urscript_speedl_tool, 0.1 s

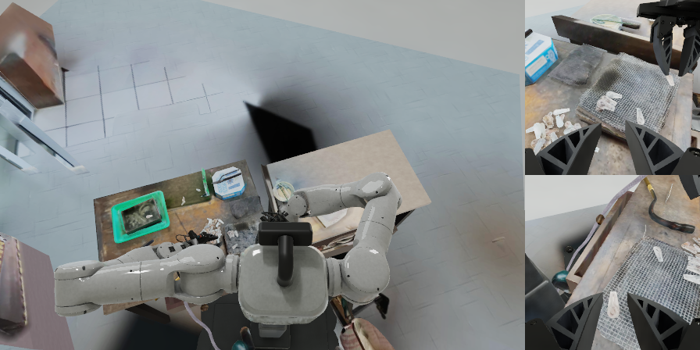R 0 1288 413, -62 67 -41, -64 -12 76, 25. L -172 1238 408, 57 67 48, 65 -1 -76, 33. Camera 1347, 0 87 50, 100 0 0

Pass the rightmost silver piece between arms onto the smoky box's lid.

speedl(in_tool([-0.016, -0.003, 0.010, 0.00, 0.00, 0.00]), a=5) # right
rq_move(199) # right
speedl(in_tool([0.000, 0.000, 0.000, 0.00, 0.00, 0.00]), a=5) # left
rq_move(159) # left
